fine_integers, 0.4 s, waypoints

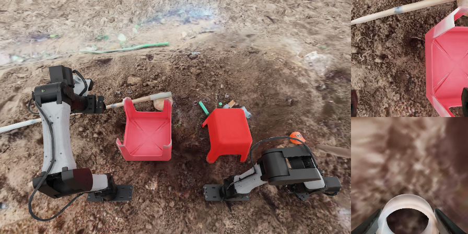R 27 -578 386, 17 -20 -96, -78 -63 -1, 47. L 272 307 693, 46 -1 -89, 1 -100 2, 98. Camera -170 -36 1296, 55 0 -84, 0 -100 0
2676,-57842,38584,27139,-13016,3699,4712,27229,30671,69294,30329,240,7447,9820

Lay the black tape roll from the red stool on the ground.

2723,-57729,38523,27154,-13053,3710,954,27232,30670,69305,30327,240,7455,9820
